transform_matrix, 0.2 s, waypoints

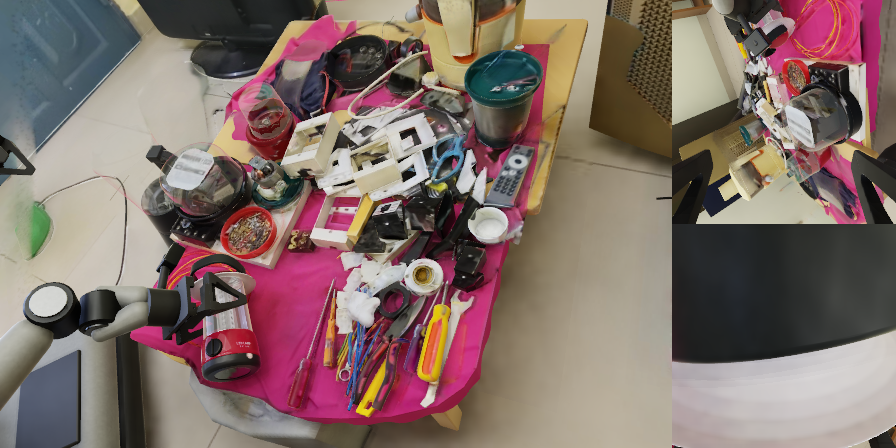R 564 -61 56, 58 0 -82, 81 -13 57, 89. L 336 252 279, 62 -55 -56, -26 52 -81, 89. Camera 863 -485 721, -9 59 -80, 90 -30 -32
right matrix: 0.105 0.808 0.579 0.564 0.991 -0.132 0.003 -0.061 0.079 0.574 -0.815 0.056; gripper: 0.089
left matrix: -0.736 -0.264 0.623 0.336 -0.652 0.524 -0.548 0.252 -0.182 -0.810 -0.558 0.279; gripper: 0.089

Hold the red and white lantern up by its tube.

right matrix: 0.104 0.812 0.574 0.563 0.991 -0.131 0.007 -0.060 0.081 0.568 -0.819 0.054
left matrix: -0.736 -0.262 0.624 0.336 -0.651 0.524 -0.549 0.252 -0.183 -0.810 -0.557 0.279
